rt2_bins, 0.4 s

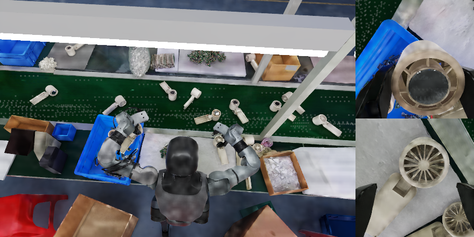R 287 -204 78, 10 19 -98, 82 -58 -3, 78. L 265 255 174, 23 -16 -96, -82 -56 -10, 55. Camera -189 15 1108, 50 3 -87, 10 -100 2

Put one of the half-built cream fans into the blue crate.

0 128 129 128 128 128 129 13 98 206 94 141 143 155 210
